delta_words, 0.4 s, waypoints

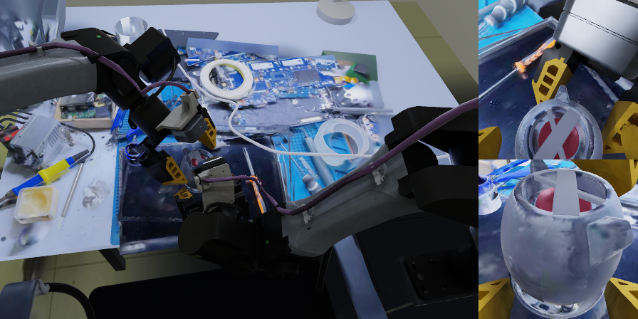R -18 552 295, -38 38 84, 91 -2 42, 59. L -32 500 318, 70 58 -41, -50 -1 -87, 80. Camera 572, 7 84 54, 100 -9 0

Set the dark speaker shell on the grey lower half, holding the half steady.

R right 0 open 21 L left 8 up 3 away 2 tipaway 0 open 1
